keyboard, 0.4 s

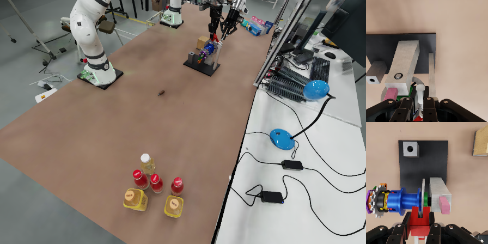R 240 513 1087, 8 100 -4, 51 -1 86, 31. L 330 546 1128, -28 86 -42, 84 1 -55, 13. Camera 767, 5 83 56, 100 -6 0

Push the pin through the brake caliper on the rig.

R> x30 L> a2 f1 s5 x12
